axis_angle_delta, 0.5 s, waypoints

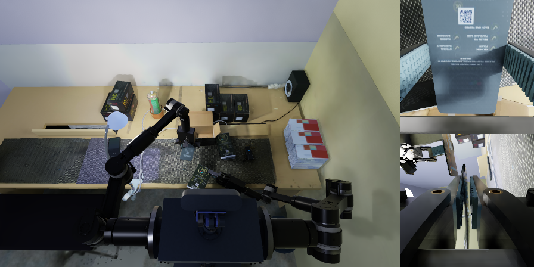R 370 -16 97, 44 90 8, -16 17 -97, 6. L 509 114 146, 0 0 -100, 19 98 0, 73. Camera -106 18 1300, 53 2 -85, 1 -100 -2

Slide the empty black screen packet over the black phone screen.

right position: 0.1 6.0 1.8; rotation: -0.33 -0.35 0.88 12.7; gripper: 0.5
left position: 0.0 0.0 0.0; gripper: 6.9
